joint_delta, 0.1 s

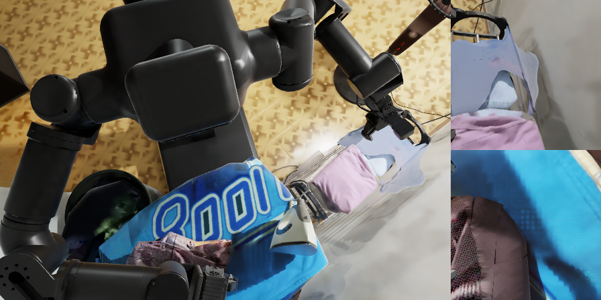R joints 98 -146 -83 -101 -169 -6 -80, 445 -77 102, 1 -3 -100, -45 -89 2, 95. L joints 51 27 46 -120 25 54 -4, 171 638 -11, 43 44 -79, 26 -90 -36, 106. Camera 270 11 938, -20 6 -98, 27 96 0

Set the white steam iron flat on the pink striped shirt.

R469513489432533503505501 L500500500500500500500499
